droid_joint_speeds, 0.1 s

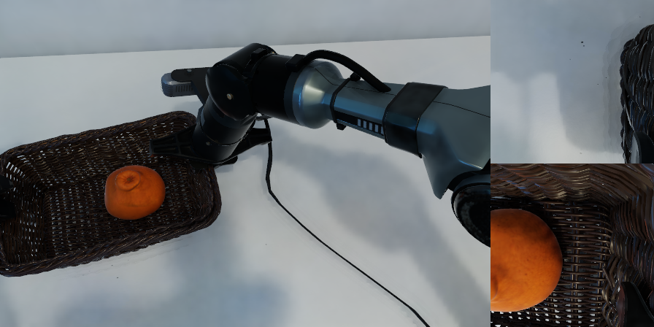R joints 48 121 -93 9 47 28, 308 85 95, 12 33 -94, 28 -91 -29, 13. L joints 30 73 -35 -28 48 31, 229 352 114, 33 -21 -92, 26 -92 30, 17. Camera 3 4 611, 51 3 -86, -1 -100 -4

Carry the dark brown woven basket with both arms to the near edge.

[-0.05, -0.40, 0.65, 0.01, -0.25, 0.05, 1.00, -0.43, -0.18, 0.13, 0.07, -0.04, -0.33, 1.00]
